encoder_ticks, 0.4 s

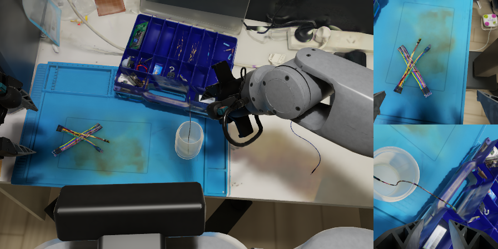R joints -4 -16 -11 -126 8 15 43, 358 -122 128, 30 45 -84, 79 37 49, 22. L joints 132 5 -123 -121 -36 27 -61, 298 208 153, 3 -45 -89, -100 -5 0, 83. Camera 0 -16 846, 40 -8 -91, -5 -100 7
1997,1872,1920,613,2144,2219,2535,22,3548,2110,654,669,1638,2353,1351,83

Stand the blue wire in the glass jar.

2042,1887,1951,650,2177,2148,2638,22,3548,2110,654,669,1638,2353,1351,83
